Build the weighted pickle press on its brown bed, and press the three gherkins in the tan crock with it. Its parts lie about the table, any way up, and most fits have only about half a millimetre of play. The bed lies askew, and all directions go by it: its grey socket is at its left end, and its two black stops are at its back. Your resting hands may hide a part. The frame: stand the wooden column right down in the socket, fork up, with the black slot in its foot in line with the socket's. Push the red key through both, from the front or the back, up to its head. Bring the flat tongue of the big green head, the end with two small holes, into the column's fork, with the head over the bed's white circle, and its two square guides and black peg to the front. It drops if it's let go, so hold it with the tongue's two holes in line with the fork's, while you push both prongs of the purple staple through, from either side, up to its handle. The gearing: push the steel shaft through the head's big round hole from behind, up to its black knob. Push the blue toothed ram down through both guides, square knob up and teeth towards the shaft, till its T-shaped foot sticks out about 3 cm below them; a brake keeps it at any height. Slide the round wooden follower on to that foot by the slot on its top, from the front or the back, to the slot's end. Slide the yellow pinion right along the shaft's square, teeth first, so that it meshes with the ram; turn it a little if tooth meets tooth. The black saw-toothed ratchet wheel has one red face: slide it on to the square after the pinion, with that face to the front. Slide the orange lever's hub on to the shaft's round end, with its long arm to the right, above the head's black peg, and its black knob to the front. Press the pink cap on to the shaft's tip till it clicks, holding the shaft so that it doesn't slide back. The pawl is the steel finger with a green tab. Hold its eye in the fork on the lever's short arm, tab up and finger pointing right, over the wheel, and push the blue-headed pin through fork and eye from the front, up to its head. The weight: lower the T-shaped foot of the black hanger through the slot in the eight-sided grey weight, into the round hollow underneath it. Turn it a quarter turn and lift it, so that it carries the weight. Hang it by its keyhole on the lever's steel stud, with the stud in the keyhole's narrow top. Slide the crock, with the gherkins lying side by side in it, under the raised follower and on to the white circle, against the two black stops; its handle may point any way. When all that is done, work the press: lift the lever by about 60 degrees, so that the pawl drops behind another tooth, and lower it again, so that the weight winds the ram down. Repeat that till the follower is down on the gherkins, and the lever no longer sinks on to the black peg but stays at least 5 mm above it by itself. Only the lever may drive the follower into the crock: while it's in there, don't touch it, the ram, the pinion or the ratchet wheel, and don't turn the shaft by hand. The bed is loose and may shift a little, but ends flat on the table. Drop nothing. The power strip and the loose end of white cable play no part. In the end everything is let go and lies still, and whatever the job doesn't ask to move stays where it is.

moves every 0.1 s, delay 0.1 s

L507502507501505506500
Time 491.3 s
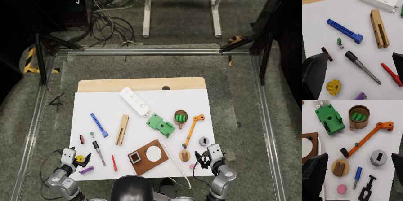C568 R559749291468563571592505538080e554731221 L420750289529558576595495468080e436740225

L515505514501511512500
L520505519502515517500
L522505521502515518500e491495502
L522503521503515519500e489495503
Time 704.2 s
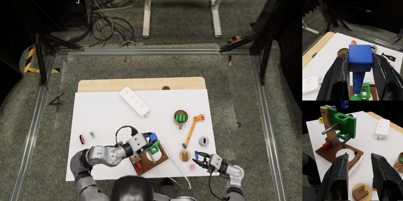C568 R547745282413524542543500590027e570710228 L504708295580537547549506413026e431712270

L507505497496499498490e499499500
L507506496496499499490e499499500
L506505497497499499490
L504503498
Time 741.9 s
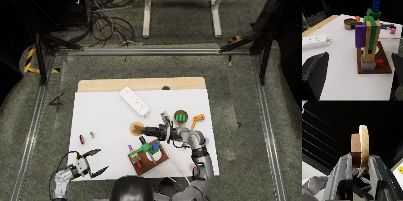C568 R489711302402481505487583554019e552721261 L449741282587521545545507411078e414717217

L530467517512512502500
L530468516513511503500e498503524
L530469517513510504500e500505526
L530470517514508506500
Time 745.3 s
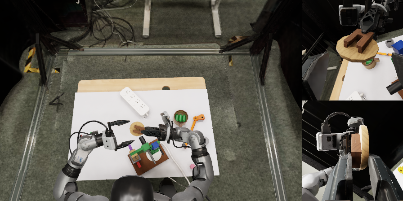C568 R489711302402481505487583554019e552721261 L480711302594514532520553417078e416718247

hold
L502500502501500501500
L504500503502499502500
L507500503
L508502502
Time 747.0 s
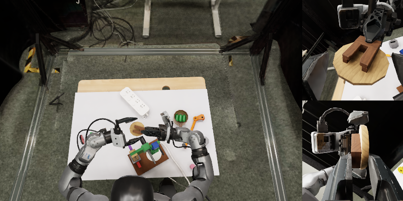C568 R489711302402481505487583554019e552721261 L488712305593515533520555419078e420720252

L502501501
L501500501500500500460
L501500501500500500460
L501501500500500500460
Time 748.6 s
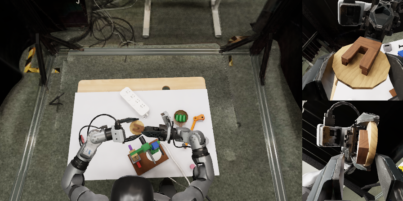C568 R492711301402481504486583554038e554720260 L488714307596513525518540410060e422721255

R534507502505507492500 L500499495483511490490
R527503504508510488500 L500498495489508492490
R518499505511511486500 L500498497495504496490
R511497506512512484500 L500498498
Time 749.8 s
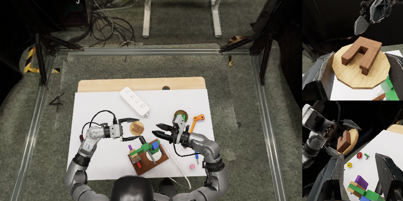C568 R503711305409518538541549577038e563716251 L488714306598508515513526404060e424722257

R506498507516512486500 L501497499
R507498508517512486500 L501498499
R507498508517512486500 L501498499
R507498508518511486500 L501497499
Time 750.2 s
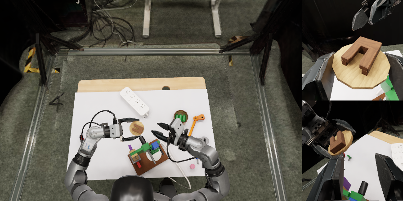C568 R503710306417522551555527579038e564716249 L488714306598508515513526404060e424722257

R507499508518511486500 L500497499
R507499508519511486500 L500497499
R506498508519510486500 L500497499
R505500507519509487505 L500497499
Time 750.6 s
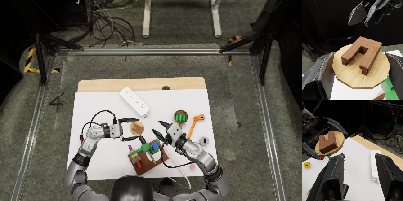C568 R503709307425522563565501576038e564717248 L488714306599508515513526404060e424722257

R506500507519509487505 L500497499
R506500506519509488500 L500498499
R505499506520508488500
R504500506520507488500
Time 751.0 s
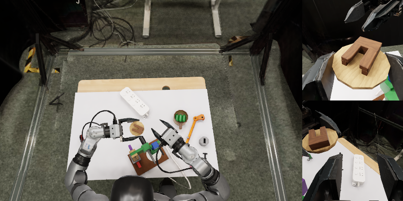C568 R504709308433516573569476568042e564719245 L488714305599507515512525404060e424722257

R504500505521506488500
R504500504521505488500
R503500504522504488500
R502499503522503488505
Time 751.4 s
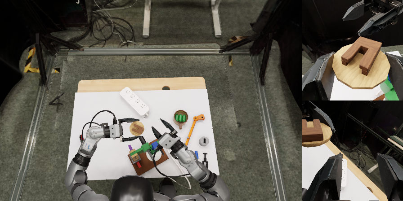C568 R504709310438505578567453557042e564720243 L488714305599507515512525404060e424722257

R503501503522503488505
R503502502521502488500
R502502502521502488500
R502503501521501488500
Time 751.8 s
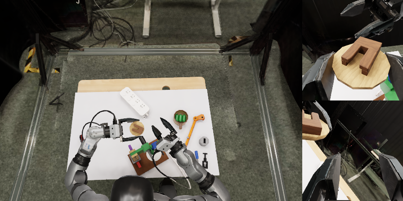C568 R505708311439493579562433541047e564721241 L488714305599507514512526404060e424722257

R502504500521500488500
R501504499521498488500
R500504499520497488500
R500505498520496487500
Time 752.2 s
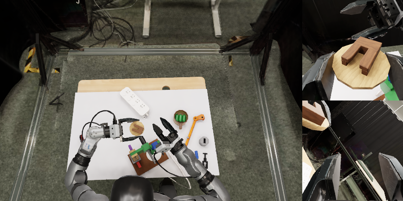C568 R505708311437481575553419524047e564721241 L488713305599507515512526404060e424722257

R500504497520496487500
R500505497520495487500
R500505497519494487500
R500506496518493486500
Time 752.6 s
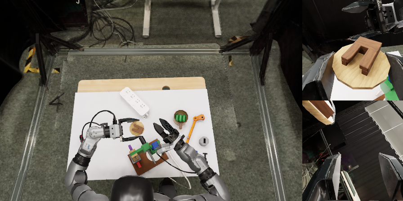C568 R505708311430471565542409505047e564720243 L488713305599507515512526404060e424722257

R501507495517492486500
R501507495516491486500
R501508495515490486500
R501508494514490485500
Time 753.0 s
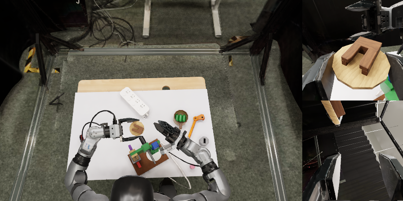C568 R504708310419470550528405488047e564717248 L488713305599507515512526404060e424722257

R502508494512489484500
R502507493511489484500
R502507492509488484500
R502508491507487483500
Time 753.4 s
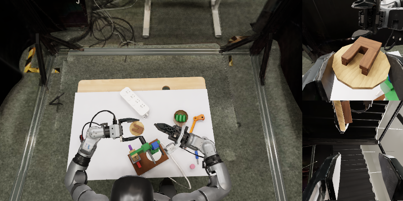C568 R504708307408477533515404476047e564712253 L488713305599507515512526404060e424722257

R503508491505487482500
R501509490502487482500
R500509490499487482500
R496508493498491487500
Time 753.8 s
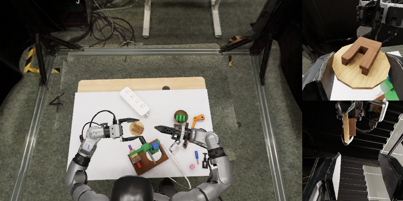C568 R503709303401495515501404471047e564707258 L488713305599507515512526404060e424722257

R495508496497495491500
R494508499497499495500
R494503499498499497500
R494500499
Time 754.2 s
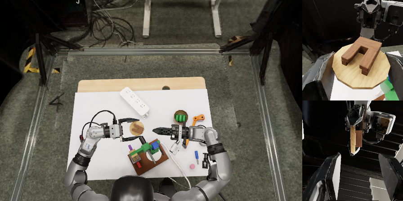C568 R500711302401504510493404473047e562704261 L488713305599507515512526404060e424722257

R494499500499499499500
R493499500499499499500
R495499501
R498500501
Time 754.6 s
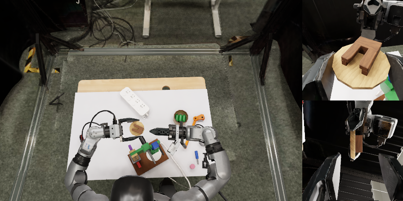C568 R498711301401506508492404473047e562704262 L488713305599507515512526404060e424722257

hold
hold
R501499501
R501498501
R501499501
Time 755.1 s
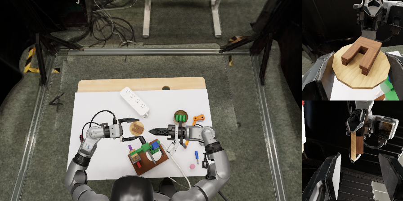C568 R498711301400506508492404473047e562704262 L488713305599507515512526404060e424722257

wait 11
R498500501
R495501502501499500500
R493501502
R491502501
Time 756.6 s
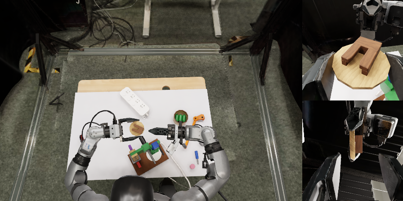C568 R497710302400504508494404473047e561705263 L488713305599507515512526404060e424722257

R491504501
R489503500
R490501499
R491500499
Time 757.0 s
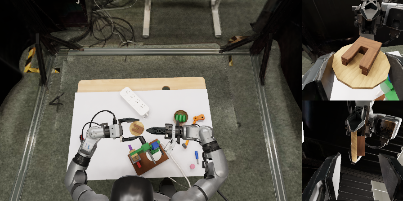C568 R494711303400505508493404473047e560706264 L488713305599507515512526404060e424722257

R490501499
R489500499
R490500498
R490500498
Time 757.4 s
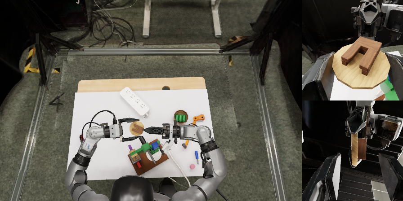C568 R492712303401505508492404473047e559706264 L488713305599507515512526404060e424722257

R489501498
R488501499
R490500499
R493500499
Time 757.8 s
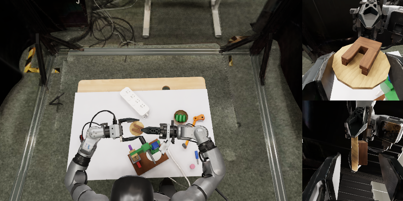C568 R489712303400505508493404473047e558707265 L488713305599507515512526404060e424722257

R496500498
R497500498501499499460
R497500498501499499460
R497500497501499499466
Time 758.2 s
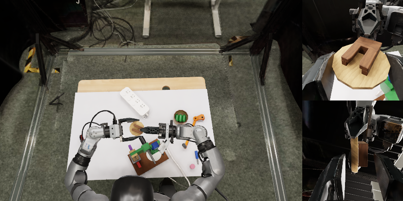C568 R489712303401506509492404473019e558707265 L488713305599507515512526404060e424722257

R498500498500499500482
R498500498500499500482
R498500498500499500482
R498500498
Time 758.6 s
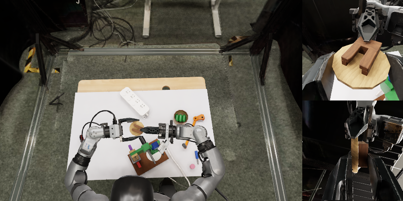C568 R488712303401506509492404472019e558707265 L488713305599507515512526404060e424722257

R498500498
R498500498
R498500498
R498500498
R498500498
R498500498
R498500498
R498500498
R498500498
R498500498
R499500498 L501500500499500499520
R499500498 L501500500499500499520
R499500498 L491500499500500500517
L480500498
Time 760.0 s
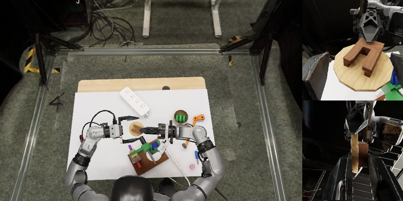C568 R488712303400506508492404472019e558707265 L488713305599507515512526404078e423722255

L468502495499499499500
L462503492498498498500
L471502493
L476507490498496498500
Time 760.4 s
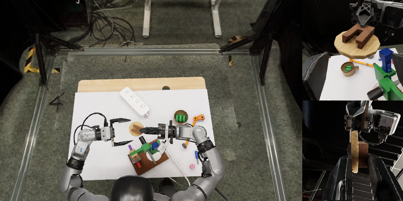C568 R488712303400506508492404472019e558707265 L477715303598507516514523404078e420721249

L477516486495493497500
L477518485495493498500
L478515485497493498500
L477517484496492499500
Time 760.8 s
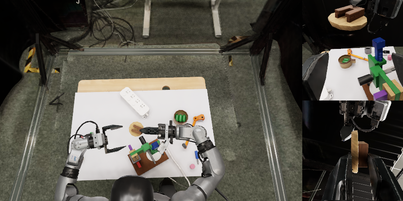C568 R488712303400506508492404472019e558707265 L470722298597506523522516404078e416722240

L478519484495492500500
L478517484496491501500e498502469
L476519483496491501500e500501468
L476521483496491503500
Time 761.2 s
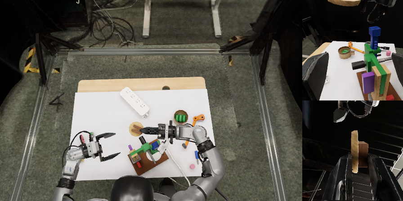C568 R488712303400506508492404472019e558707265 L462730291594507534534508406078e415722229

L476523483495492505500
L475525483494491505500
L476524483494492505500
L475525483494492506500
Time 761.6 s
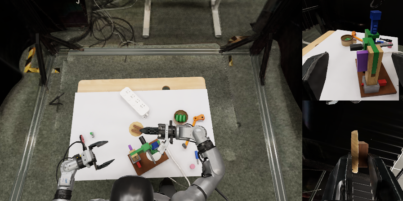C568 R488712303400506508492404472019e558707265 L454738285589514543543503410078e416721220

L473527481493492508500
L475527482492492507500
L493507495497502509500
L510487508502511511500
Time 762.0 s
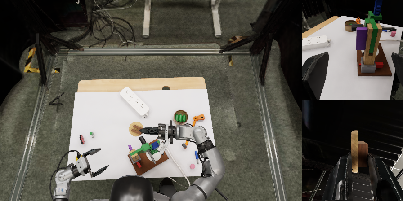C568 R488712303400506508492404472019e558707265 L447744280585523548549501413078e415718217

L522476514504518513500
L524475514504518512500e490488531
L524477513502517512500e493489534
L522479513501517512500
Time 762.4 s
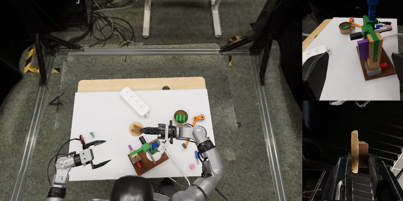C568 R488712303400506508492404472019e558707265 L455732288590532531527516405078e412714227

L519483511501515513500
L517486511500514511500
L514489510499512511500
L513489511499512511500
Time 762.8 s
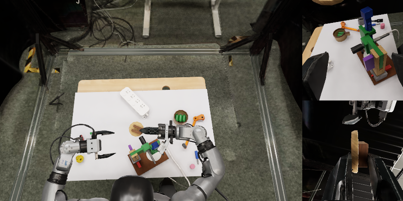C568 R488712303400506508492404472019e558707265 L463722293590541515505525403078e412710241

L512491512499511511500
L513489514499512511500
L514488515500512512500
L514486517500513513500
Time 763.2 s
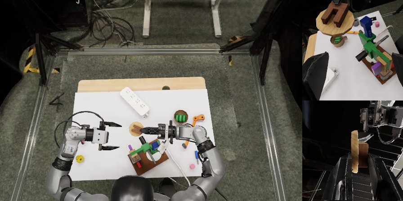C568 R488712303400506508492404472019e558707265 L470713298586551502485529405078e416706255

L514486518501513513500
L514486519501513512500
L511496514500508509500e518475520
L507506508498503506500
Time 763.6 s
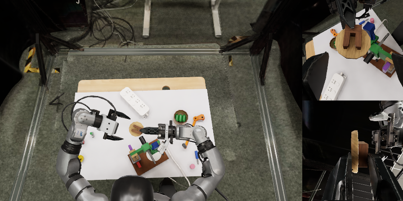C568 R488712303400506508492404472019e558707265 L476706305578562492466531411078e424700267

L507510502497502503500
L508505502
L507502502500501501500
L506502503500501502500e502490502
